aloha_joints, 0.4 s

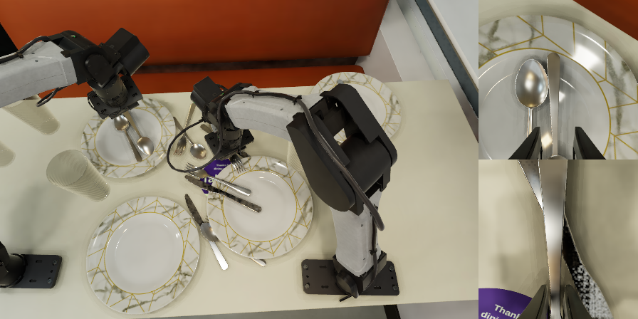R joints 42 117 79 -44 2 11, 304 -98 18, 14 8 -99, 51 -86 0, 13. L joints -36 119 99 -63 -19 -70, 380 164 97, 29 19 -94, 58 -82 1, 23. Camera -47 -145 688, 44 2 -90, 2 -100 -2
[-0.621, 2.069, 1.729, -1.097, -0.334, -1.215, 0.24, 0.742, 2.041, 1.385, -0.764, 0.032, 0.199, 0.13]

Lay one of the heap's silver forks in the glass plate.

[-0.621, 2.078, 1.729, -1.097, -0.334, -1.216, 0.24, 0.740, 2.023, 1.414, -0.805, 0.032, 0.198, 0.00]
